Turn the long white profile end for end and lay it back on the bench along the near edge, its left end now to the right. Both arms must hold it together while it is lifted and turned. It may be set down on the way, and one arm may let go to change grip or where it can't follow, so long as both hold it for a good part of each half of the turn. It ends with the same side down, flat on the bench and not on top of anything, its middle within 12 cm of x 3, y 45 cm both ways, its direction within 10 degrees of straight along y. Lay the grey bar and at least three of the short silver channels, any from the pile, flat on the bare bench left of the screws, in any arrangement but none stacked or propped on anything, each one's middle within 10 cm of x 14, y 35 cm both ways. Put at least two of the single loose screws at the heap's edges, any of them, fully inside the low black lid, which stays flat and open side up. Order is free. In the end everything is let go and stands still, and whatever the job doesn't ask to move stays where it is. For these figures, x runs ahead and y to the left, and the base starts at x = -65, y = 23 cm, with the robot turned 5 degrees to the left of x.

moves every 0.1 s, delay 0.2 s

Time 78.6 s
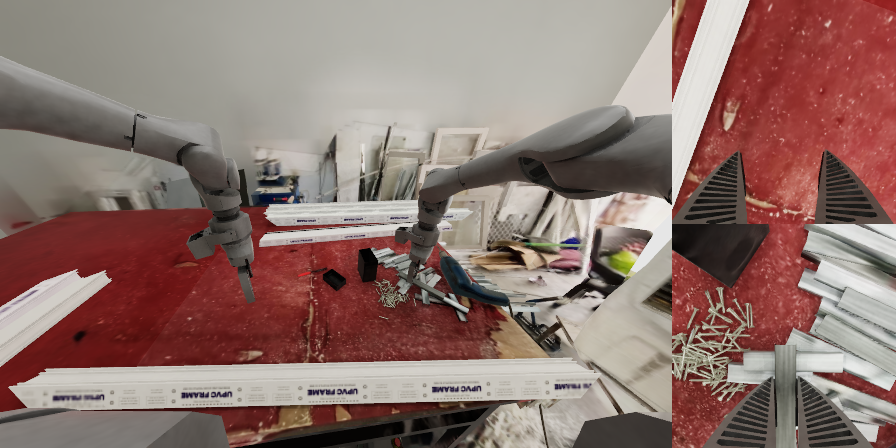C529 R575641386499600500565500576022e596519318 L435613351500600500459500591091e406478293 E500530

R503500498
R504497498
R504494498
R504482499
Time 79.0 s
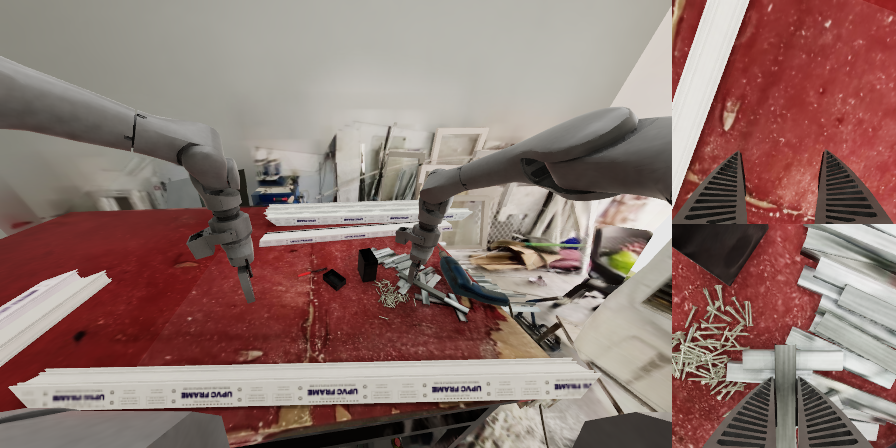C529 R575642385499600500565500576022e596519318 L435613351500600500459500591091e406478293 E500530

R503472499
R505467500
R505467500
R505479501
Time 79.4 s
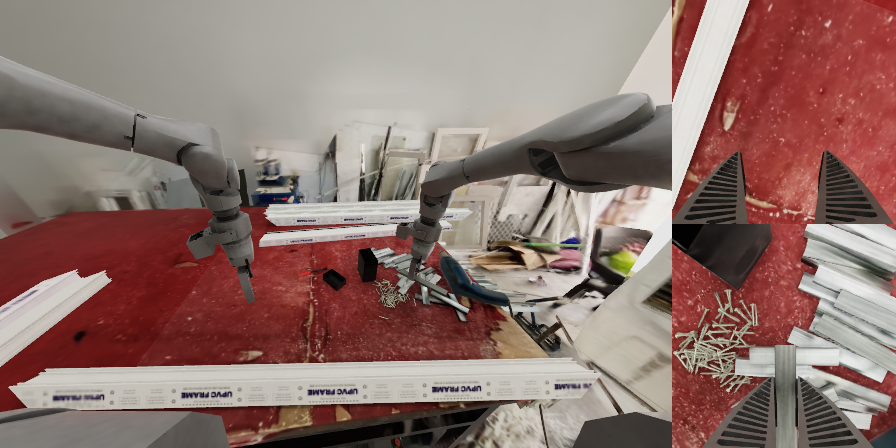C529 R575635385499600500565501576022e597516317 L435613351500600500459500591091e406478293 E500530

R505491501
R505498499
R505498499
R505498499
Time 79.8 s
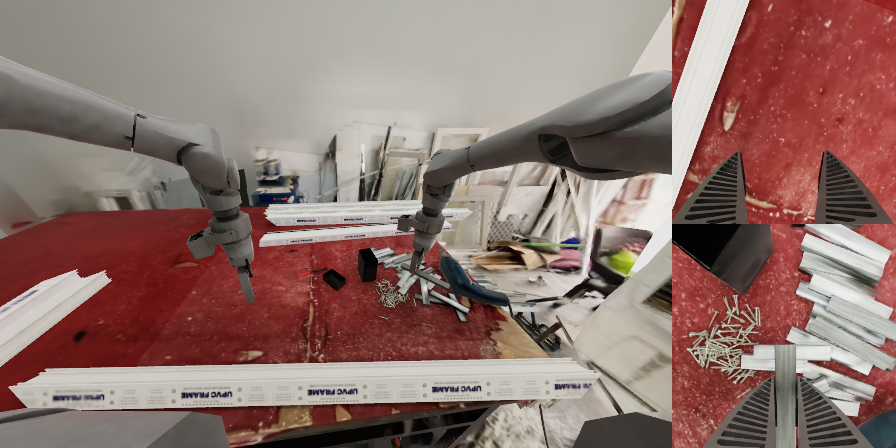C529 R575628385499600500565501576022e597511317 L435613351500600500459500591091e406478293 E500530

R505499499
R505499499
R503499499
R503499499
R503499499
R503499499
R503499499
R502500499
R501500500
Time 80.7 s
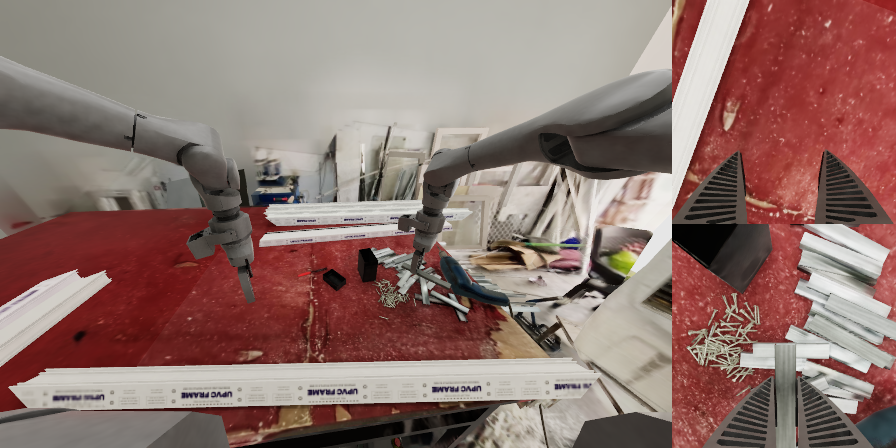C529 R575628385500600500565500576022e597511316 L435613351500600500459500591091e406478293 E500530

R489500491500497500490
R477501482500493500490
R478500484500494501490
R478500485500495500490
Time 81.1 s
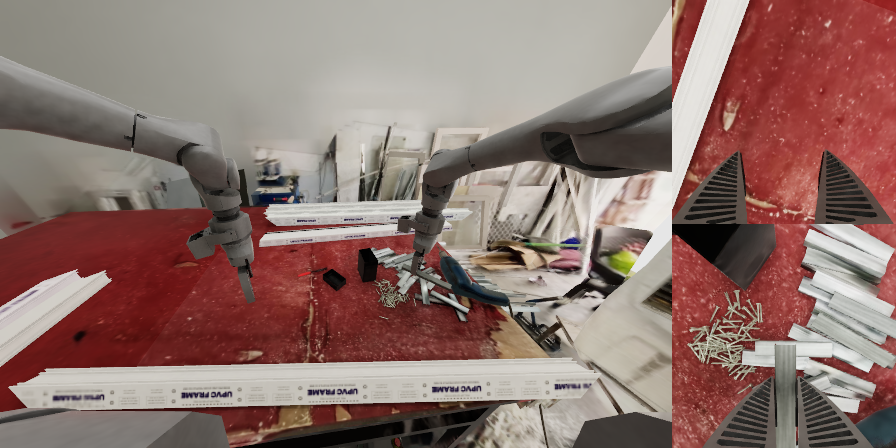C529 R574629383500600500563500578022e598510316 L435613351500600500459500591091e406478293 E500530

R473500482500494500490
R467501477500492501490
R479500485500494501490
R479500485500494500490
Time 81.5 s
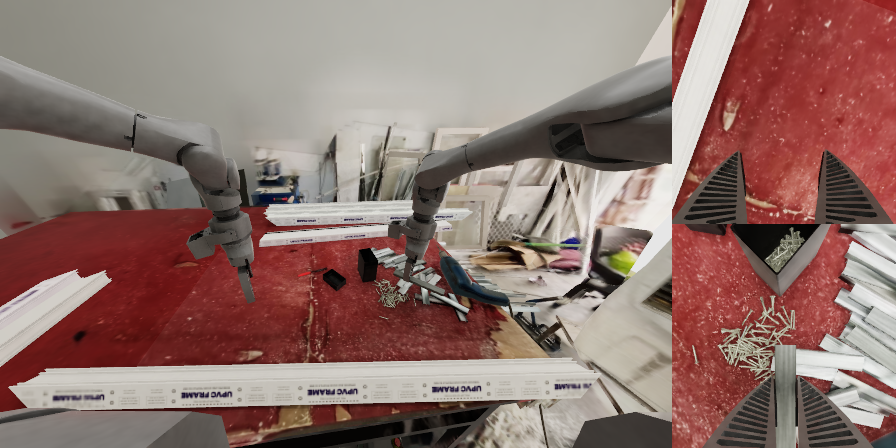C529 R564629376500600500556500583022e598508316 L435613351500600500459500591091e406478293 E500530

R474500482500493500490
R467501476500492500490e496501502
R478501484500495500490e498501501
R480503481499495500490
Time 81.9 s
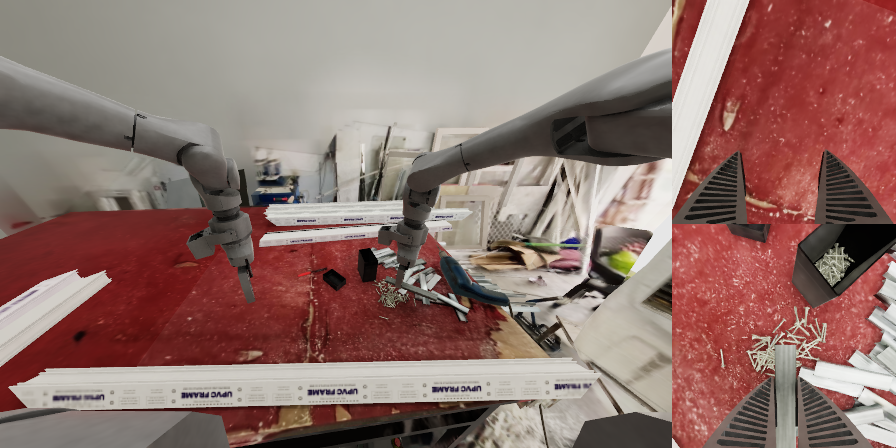C529 R555629369500600500548500588022e597507316 L435613351500600500459500591091e406478293 E500530

R475503479500493500490
R468502475500491501490
R478502483500494500490
R478502484500494500490
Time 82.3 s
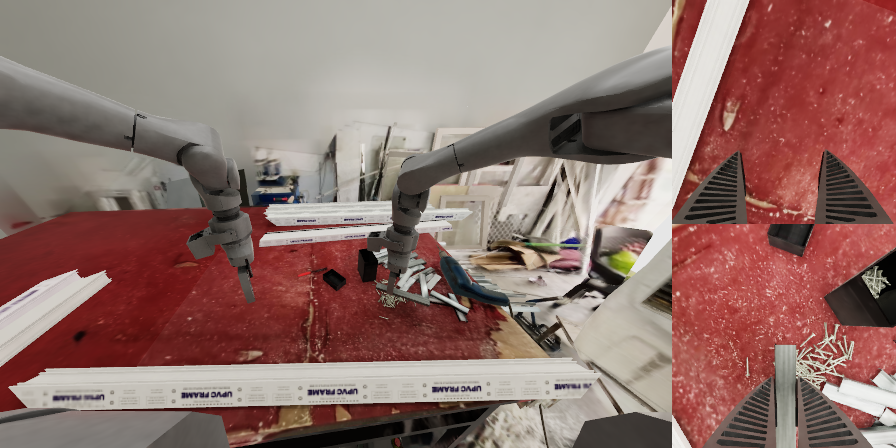C529 R545630362500600501540499592022e595507317 L435613351500600500459500591091e406478293 E500530

R473502480500493500490
R468503474499492500490
R478503482499494500490
R478503482499494500490
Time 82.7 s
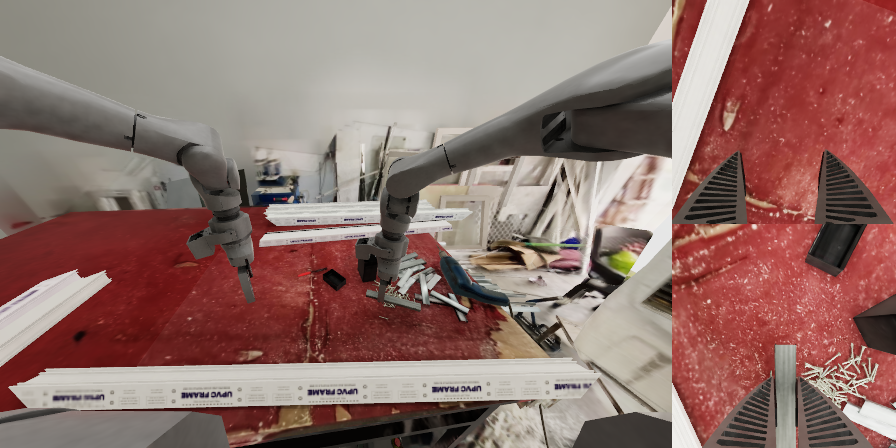C529 R536630355500600501532499595022e592506318 L435613351500600500459500591091e406478293 E500530

R473502479500493500490
R468503474499491500490
R479503481499494500490
R479503481499494500490
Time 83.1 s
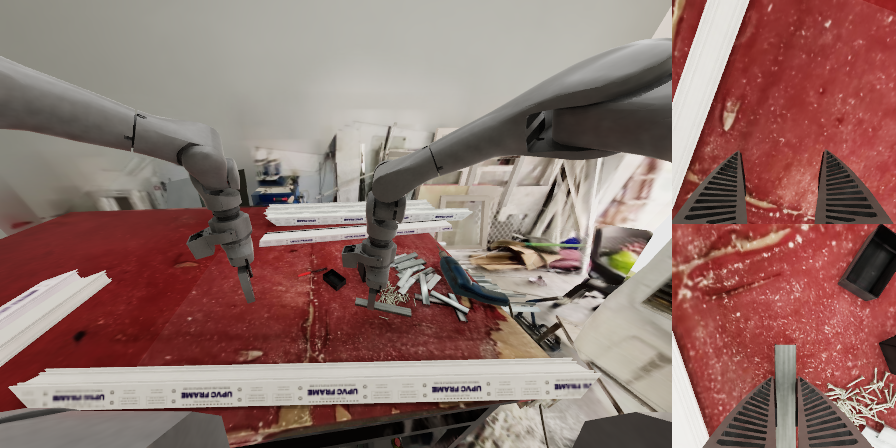C529 R526631348500600501523499597022e586506320 L435613351500600500459500591091e406478293 E500530

R473503478500493500490
R468503474500492500490
R478503481499494500490
R478504482499494500490
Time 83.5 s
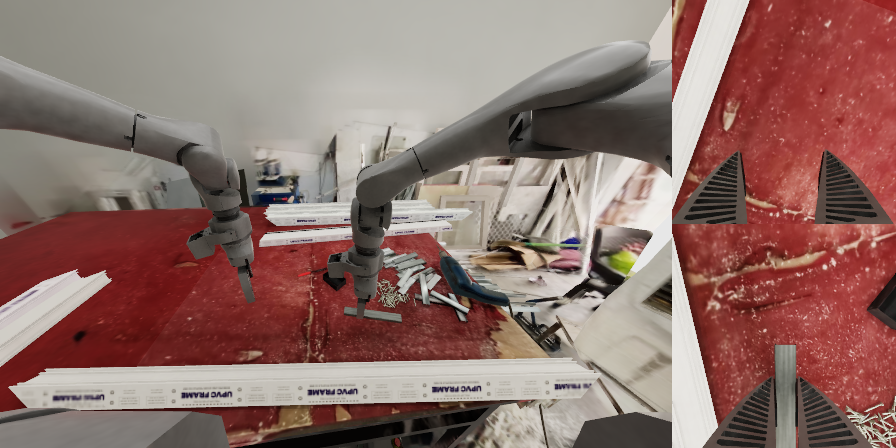C529 R518631342500600501516499599022e581506322 L435613351500600500459500591091e406478293 E500530

R473505479500493501490
R468505475500492501490
R478504481499494500490e479499501
R482514484499495500490
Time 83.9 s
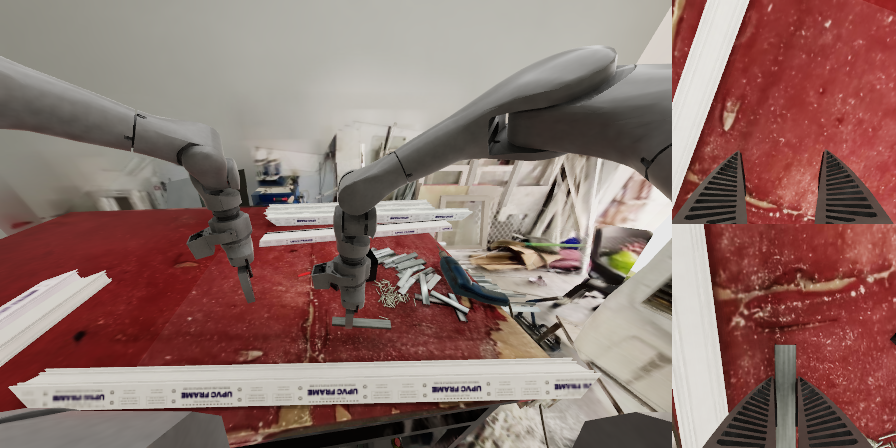C529 R508633335500600501505499600022e572507323 L435613351500600500459500591091e406478293 E500530

R481524487500496500490
R483523487499496501490
R490522490
R495523496
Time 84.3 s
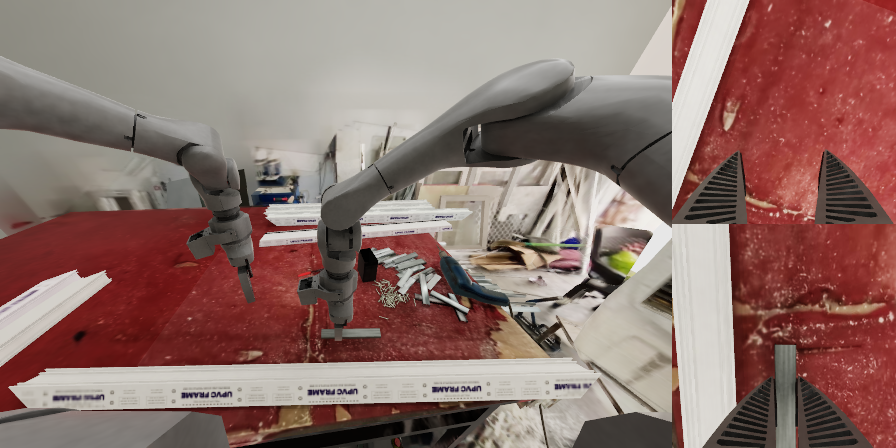C529 R501638329500600501498499600022e565509324 L435613351500600500459500591091e406478293 E500530

R496516497
R496508498
R497503500501500500514
R498502501501500500514
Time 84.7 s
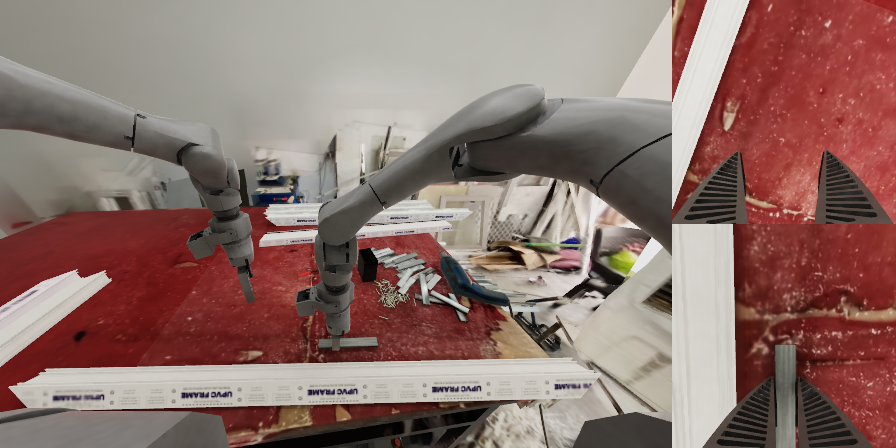C529 R499645327500600499497501600022e563514325 L435613351500600500459500591091e406478293 E500530

R498501499500500500513
R498501498
R499501498
R499501498
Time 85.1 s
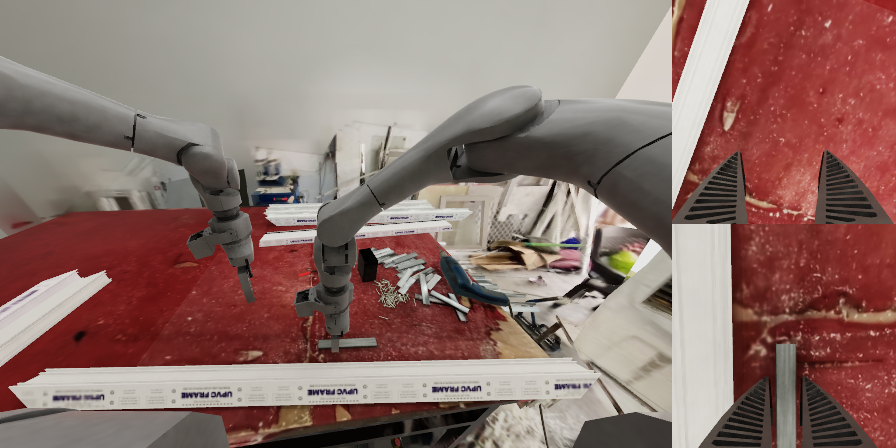C529 R499645328500600501496499600033e562514325 L435613351500600500459500591091e406478293 E500530

R499501498
R501484499
R502468500499499500500
R517462513500492500500e525476495
R533466525501486500500e539476493
R538480524500486500506
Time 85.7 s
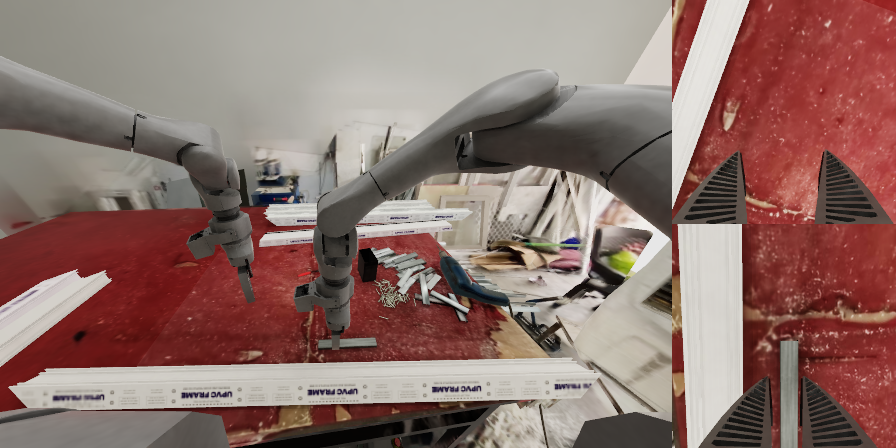C529 R500638328500600499493501600033e565510324 L435613351500600500459500591091e406478293 E500530

R533491521500488501506
R529496519500488501500
R516496511500492501500
R516496512500492501500
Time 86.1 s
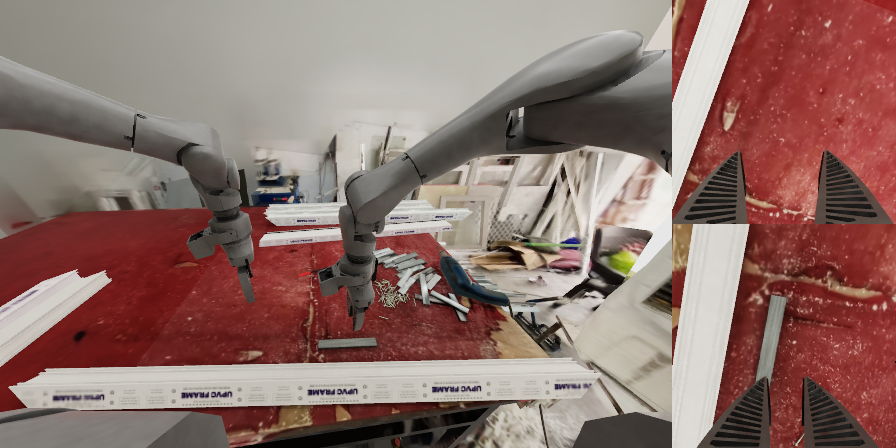C529 R515632337501600500474500597038e578503322 L435613351500600500459500591091e406478293 E500530

R524498516500489501500
R529496519500487501500e529495488
R515496512500492501500e519499492
R517497511500492501505
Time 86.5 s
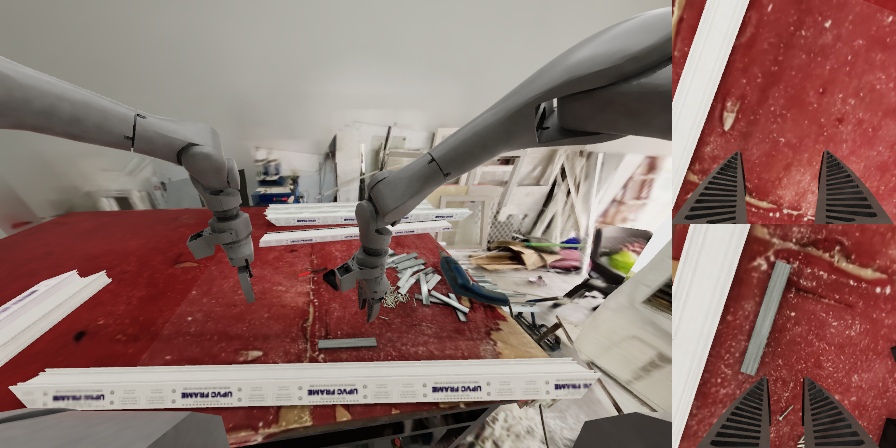C529 R525632343501600500461500592038e586500318 L435613351500600500459500591091e406478293 E500530

R524498516500489501505
R529496521500487501500
R516496515500492501500
R516496514500492501500
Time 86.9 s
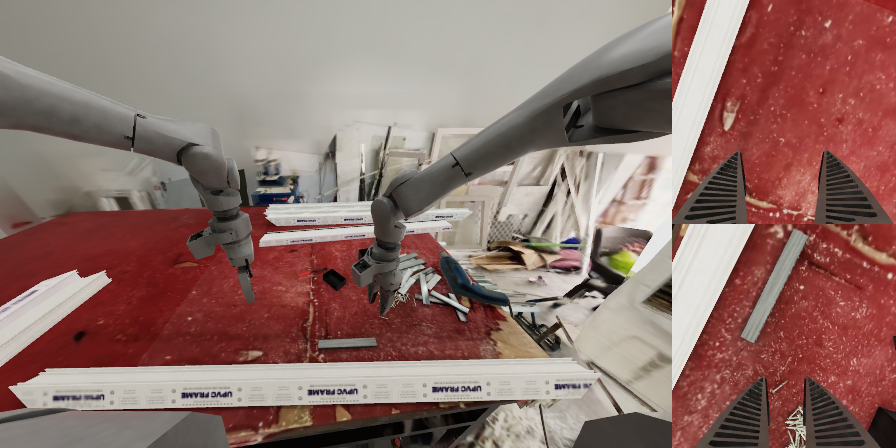C529 R534632349501600500448500585041e594499315 L435613351500600500459500591091e406478293 E500530

R525497518500489500500
R530497521500487500500
R517497514500492501500e514506493
R518497513500492501506e514508493
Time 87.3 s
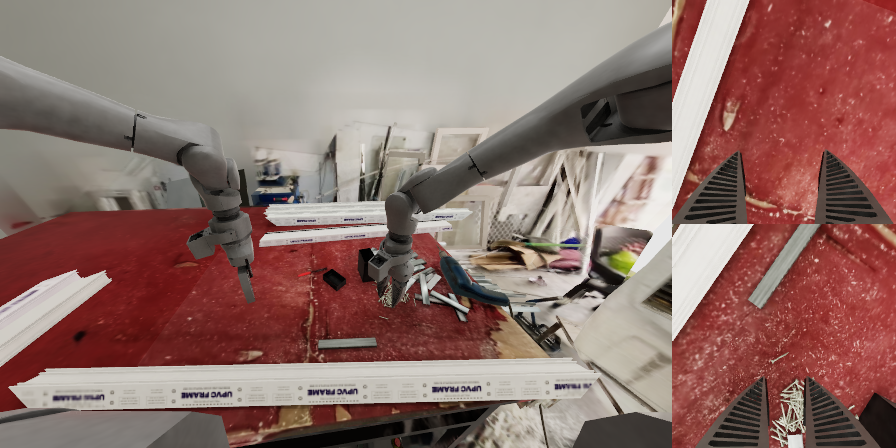C529 R544631355501600500436501577041e600499312 L435613351500600500459500591091e406478293 E500530

R525499516500489501506
R531500519500488501500
R519499512500493500500
R520499511500492500508
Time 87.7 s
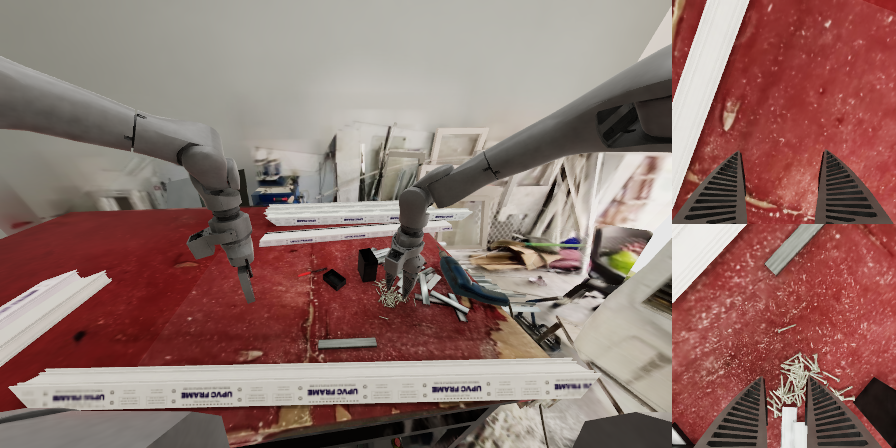C529 R553630362500600500425500567045e605501309 L435613351500600500459500591091e406478293 E500530

R526500516500488500508
R532500519499487500505
R520501511499492500500
R521501510499492500500e505514499
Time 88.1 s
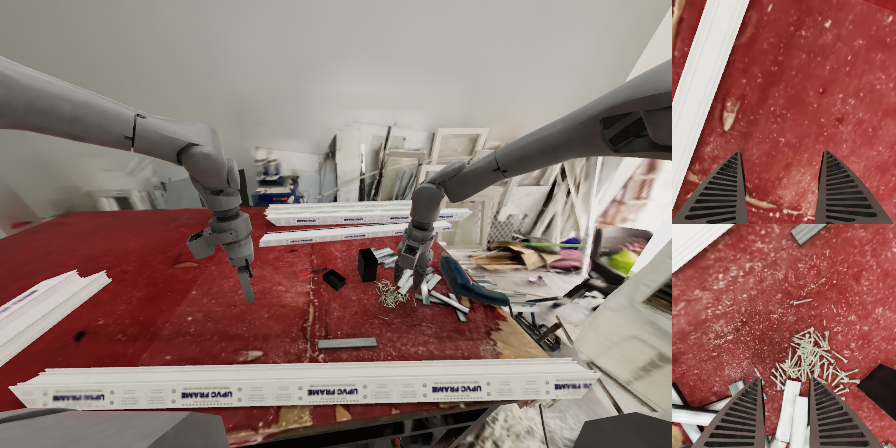C529 R563630368500600501417500555052e607504308 L435613351500600500459500591091e406478293 E500530

R527500515500489500500e504517500
R530501516499489500500
R519501510499492501500
R515501509500493501500
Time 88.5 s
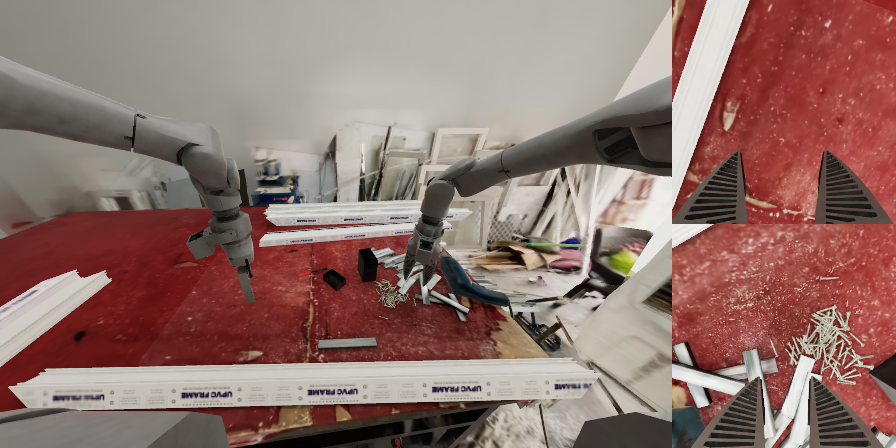C529 R573629374501600501410500543052e608509309 L435613351500600500459500591091e406478293 E500530

R514500510500493500500
R513500509500494500500
R510500507500495500500
R508501505500496500500
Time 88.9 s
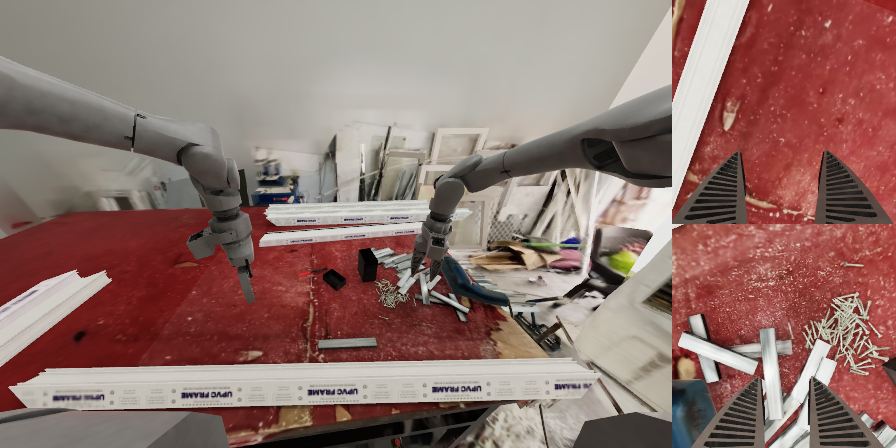C529 R579629378500600500406500535052e608512310 L435613351500600500459500591091e406478293 E500530

R506500504500496501500
R504500503499497501500
R504500503499497500500
R503501503
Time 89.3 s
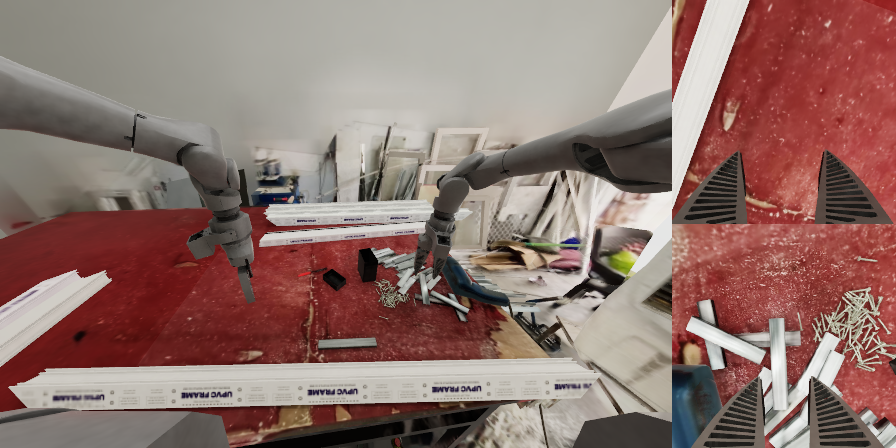C529 R584629381500600500404500529052e607515311 L435613351500600500459500591091e406478293 E500530

R503501502500497500500
R503500502
hold
hold
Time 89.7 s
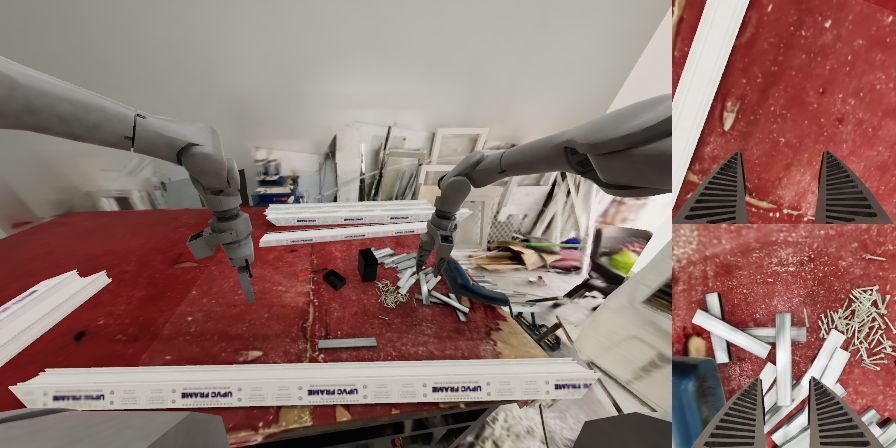C529 R586629382500600500403500526052e605516312 L435613351500600500459500591091e406478293 E500530

hold
hold
hold
hold
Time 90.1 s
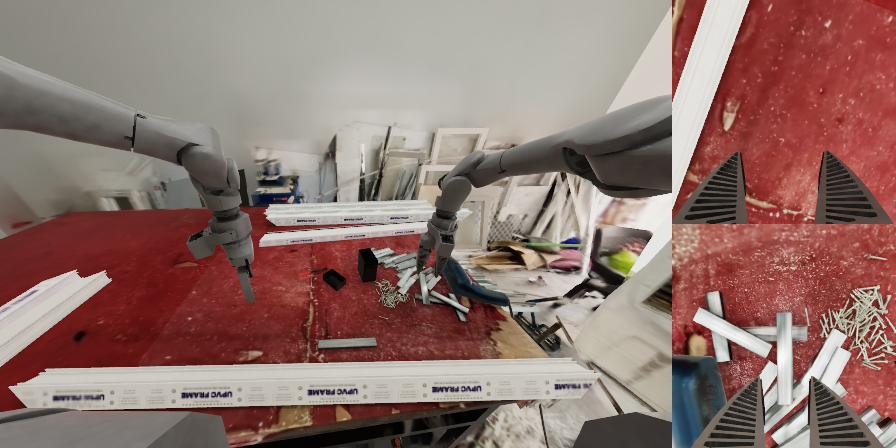C529 R586629382500600500403500526052e605517313 L435613351500600500459500591091e406478293 E500530

hold
R501515501500500500491
R502530502500500500491
R502525499500501500495
R501523499
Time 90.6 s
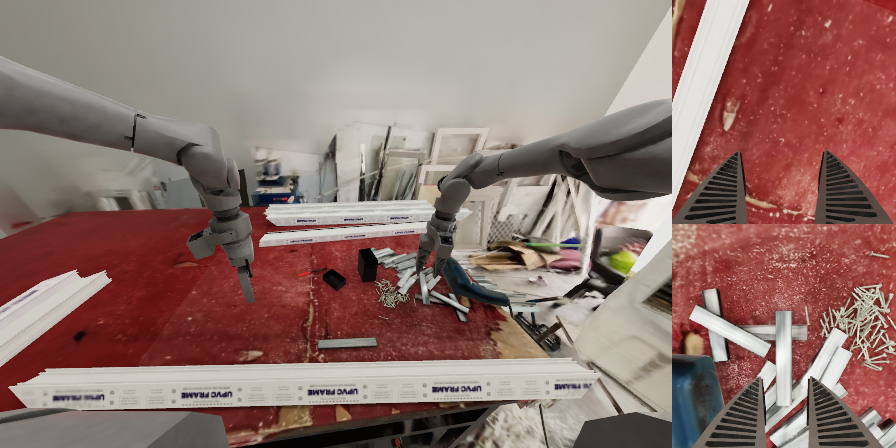C529 R586631383500600500403500525049e605518313 L435613351500600500459500591091e406478293 E500530

R500525500
R501521499
R500511500
R500504501
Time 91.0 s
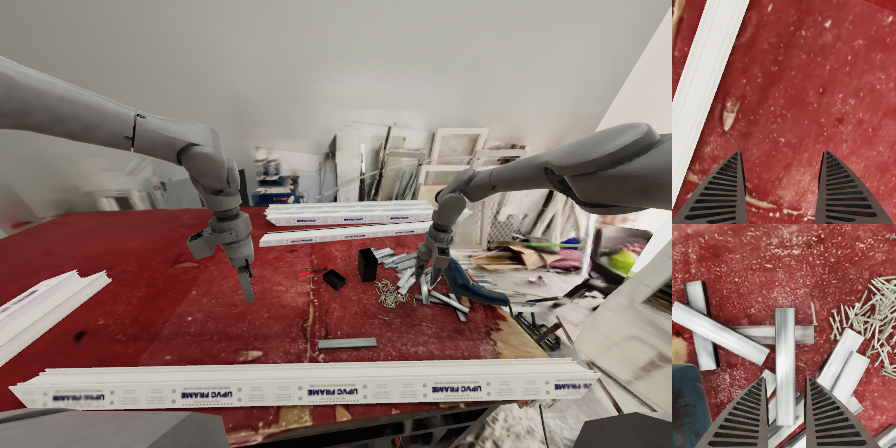C529 R586641383500600500403500526043e603524314 L435613351500600500459500591091e406478293 E500530

R500502501
R500501501500500500460
R500500501500500500460
R500500500500500500475
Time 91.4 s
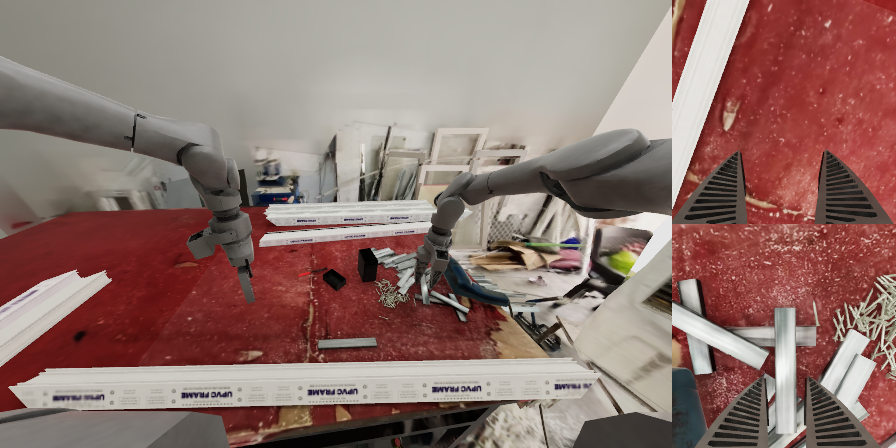C529 R586644383500600500403500526033e603525314 L435613351500600500459500591091e406478293 E500530

R500500500500500500478
R500500500500500500478
R500500500500500500478
R500497500
